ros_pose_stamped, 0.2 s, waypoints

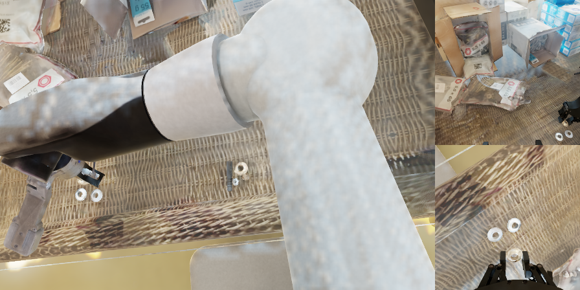R 302 221 44, 7 37 -93, 47 81 35, 23. L 261 436 222, 75 -32 -58, -40 -92 0, 69. Camera 113 -215 711, 29 25 -92, -7 -96 -28
right_pose: {position: {x: 0.3015, y: 0.2214, z: 0.0445}, orientation: {x: -0.246, y: -0.950, z: -0.189, w: 0.014}}
right_gripper: {position: 0.0233}
left_pose: {position: {x: 0.2607, y: 0.4364, z: 0.2224}, orientation: {x: 0.871, y: -0.180, z: 0.447, w: 0.092}}
left_gripper: {position: 0.0694}

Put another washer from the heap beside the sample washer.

right_pose: {position: {x: 0.3026, y: 0.2213, z: 0.0353}, orientation: {x: -0.247, y: -0.950, z: -0.190, w: 0.014}}
right_gripper: {position: 0.0185}
